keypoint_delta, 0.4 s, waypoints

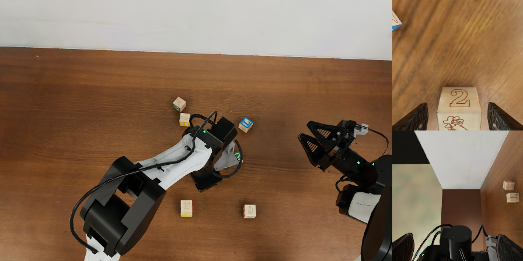R 275 710 335, -74 -1 68, -3 100 -1, 67. L 22 880 272, 1 100 1, 47 0 -88, 52. Camera 906, 1 90 43, 100 -1 0

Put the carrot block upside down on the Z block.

R500500500500496500499505499 L499508500482499525513500466
